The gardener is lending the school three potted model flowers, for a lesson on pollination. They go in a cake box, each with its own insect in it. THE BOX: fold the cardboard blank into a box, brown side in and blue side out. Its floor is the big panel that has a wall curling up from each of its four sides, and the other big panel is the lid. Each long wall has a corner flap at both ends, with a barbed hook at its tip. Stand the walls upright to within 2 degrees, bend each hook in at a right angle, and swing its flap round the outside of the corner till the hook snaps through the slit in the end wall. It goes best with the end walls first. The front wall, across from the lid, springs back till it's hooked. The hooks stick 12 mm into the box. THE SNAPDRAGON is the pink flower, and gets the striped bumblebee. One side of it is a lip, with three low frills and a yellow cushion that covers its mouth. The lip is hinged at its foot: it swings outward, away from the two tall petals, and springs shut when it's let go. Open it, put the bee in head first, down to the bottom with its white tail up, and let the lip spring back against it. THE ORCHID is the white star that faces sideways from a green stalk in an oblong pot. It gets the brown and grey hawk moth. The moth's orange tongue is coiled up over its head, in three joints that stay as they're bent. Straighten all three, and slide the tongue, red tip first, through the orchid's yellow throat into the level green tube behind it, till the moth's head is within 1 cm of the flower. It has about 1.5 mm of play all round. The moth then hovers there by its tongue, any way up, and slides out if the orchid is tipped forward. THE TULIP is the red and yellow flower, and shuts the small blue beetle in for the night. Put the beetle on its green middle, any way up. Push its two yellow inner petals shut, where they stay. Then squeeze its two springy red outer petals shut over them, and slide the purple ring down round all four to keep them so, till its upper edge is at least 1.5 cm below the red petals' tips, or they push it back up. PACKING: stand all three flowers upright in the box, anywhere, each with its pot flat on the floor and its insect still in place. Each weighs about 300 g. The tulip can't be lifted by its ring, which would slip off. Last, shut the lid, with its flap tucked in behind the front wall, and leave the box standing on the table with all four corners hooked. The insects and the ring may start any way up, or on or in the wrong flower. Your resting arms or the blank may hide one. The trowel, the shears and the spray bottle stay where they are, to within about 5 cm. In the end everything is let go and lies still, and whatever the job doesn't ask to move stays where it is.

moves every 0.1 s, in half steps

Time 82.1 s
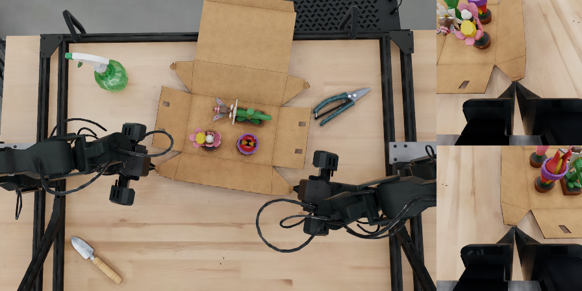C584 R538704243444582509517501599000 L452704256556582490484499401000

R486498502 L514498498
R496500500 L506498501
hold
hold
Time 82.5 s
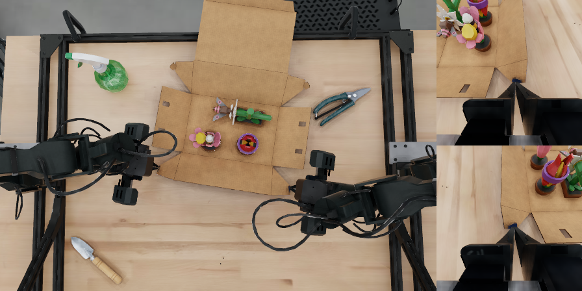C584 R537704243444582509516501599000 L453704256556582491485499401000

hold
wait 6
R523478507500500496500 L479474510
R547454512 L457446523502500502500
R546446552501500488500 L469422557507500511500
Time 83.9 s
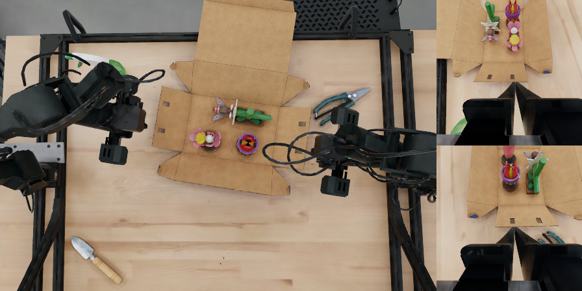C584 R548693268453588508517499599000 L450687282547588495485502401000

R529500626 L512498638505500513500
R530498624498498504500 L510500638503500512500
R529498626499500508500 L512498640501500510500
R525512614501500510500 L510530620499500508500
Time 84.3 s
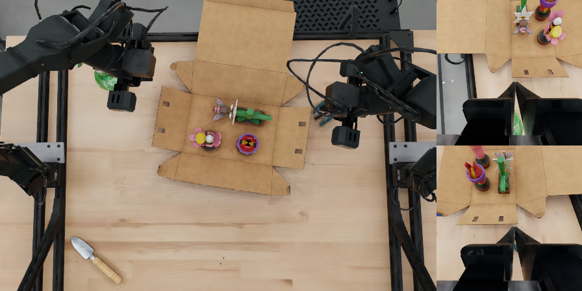C584 R554693293450587506516502599000 L453688310541591495485502401000

R520528601503500512500 L508560600497500508500
R514538570503500510500 L508568567497500506500
R510538552505500511500 L505558545
R495534524504500504500 L512542518
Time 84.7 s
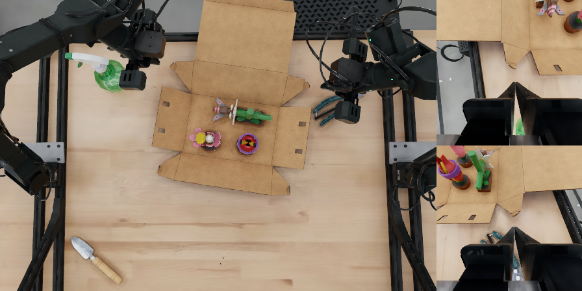C584 R556700306444583508516501599000 L454700322538592494485499401000

R485526510 L518530504
R476520501 L523520495
R475516503 L523516495
R473506505 L525506495
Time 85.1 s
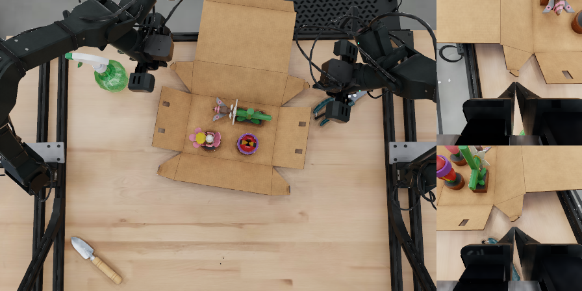C584 R552704307444583508516501599000 L458704321538592494485499401000

R471498503 L525500493
R473494503 L525496493
R476496501 L523496495
R486498502 L512500497
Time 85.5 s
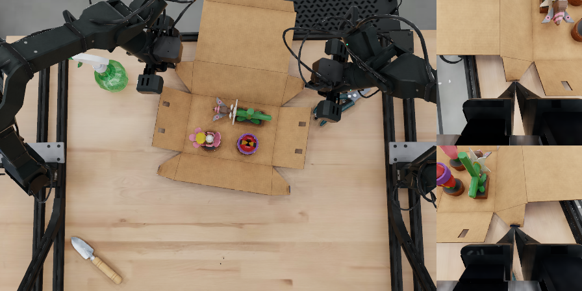C584 R547704307444583508516501599000 L463704320538592494485500401000

R496498504
hold
hold
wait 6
R522484482 L491478491498500498500
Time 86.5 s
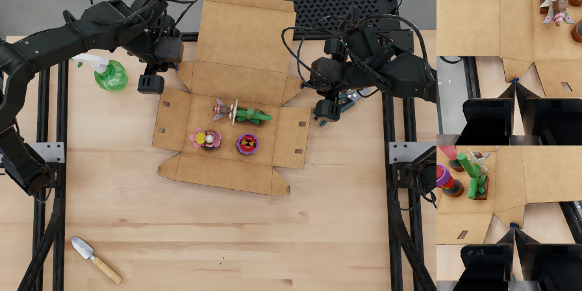C584 R548703307444583509517501599000 L463704320538592494485499401000

R545468463 L480456482
R532474419 L522440452499500494500
R510490384498500498500 L565438427497500490500
R498502377 L589438414498500486500
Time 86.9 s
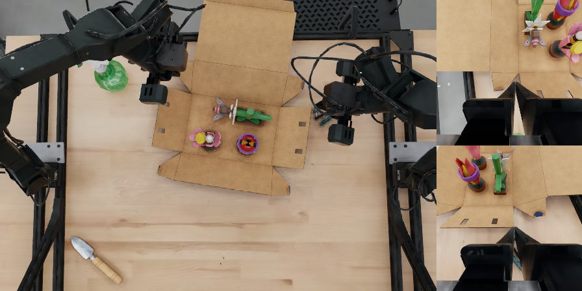C584 R552699290445583508516501599000 L470693309542591493485499401000

R499506389 L586434416498500486500
R500512413500502502500 L536466416497500488500
R500516434 L487496418497500488500
R500510470 L432536448499500490500
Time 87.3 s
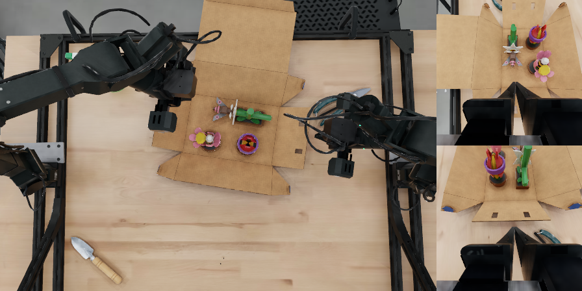C584 R552701274445583509517501599000 L474688294549587492486499401000

R499504490 L402556474499502490500
L393564487499502490500
L399558488499502490500
L421546489499500492500
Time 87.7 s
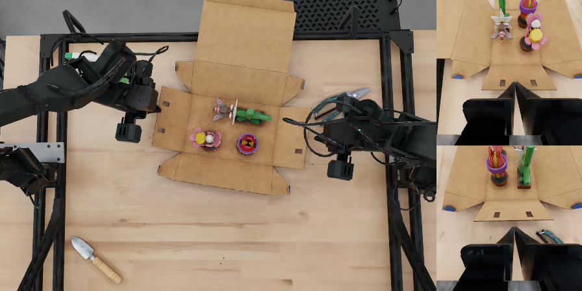C584 R552701273445583509517501599000 L454699290555583490485499401000

L440534493
R494520501 L478536495
R485540504500500502500 L508542497
R471526505 L529524493
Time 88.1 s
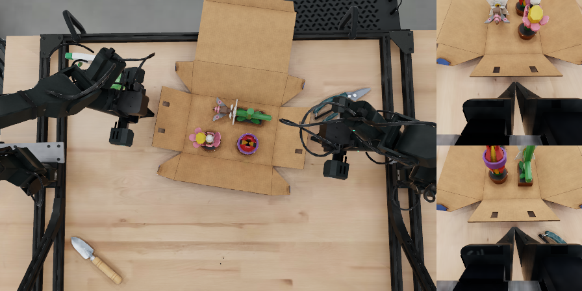C584 R550706274444582509516500599000 L450706289557582490485499401000

R465504504 L533502494
R461480504 L537480494500502498500
R461472506 L539468494
R457470507 L543468491
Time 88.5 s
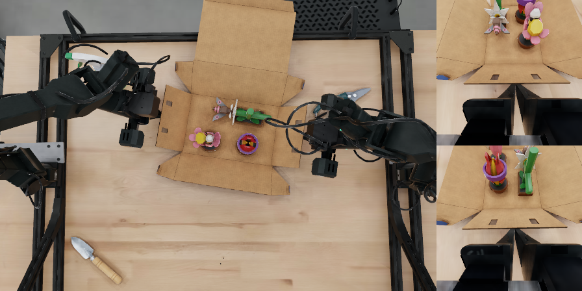C584 R543703275445583509516501599000 L457703288557582490484499401000

R455474507 L545474491
R457480507 L543482493
R459484505 L541484495
R467490504 L531488496
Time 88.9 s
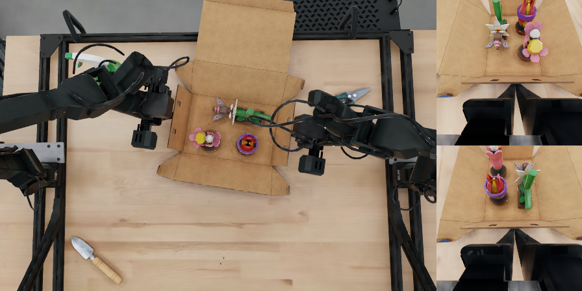C584 R535700276445583509517501599000 L465701287556582490484499401000

R473494505 L525492495
R477496503 L523494495
R477496503 L523494495
R486496502 L514496498
